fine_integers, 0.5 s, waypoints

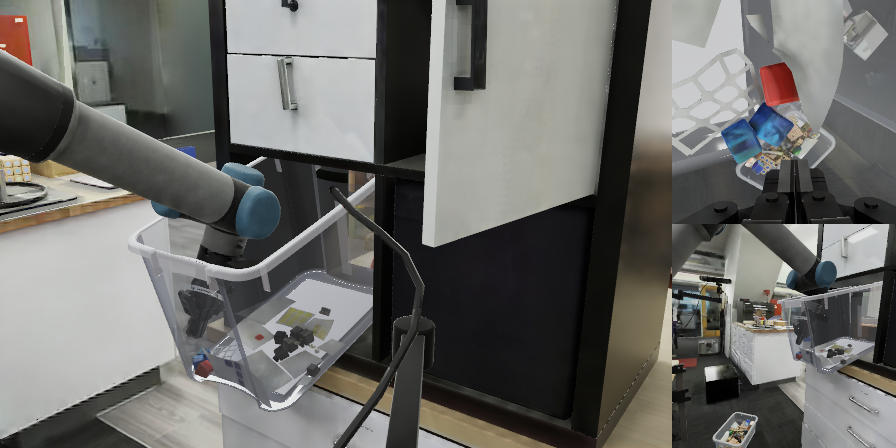R 635 121 49, -22 23 -95, -97 -3 22, 1. Camera -113 -741 570, 77 57 -28, 59 -80 0
63486,12109,4877,-21989,21822,5070,104

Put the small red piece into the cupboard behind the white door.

62437,11570,2435,-21896,23138,4303,12
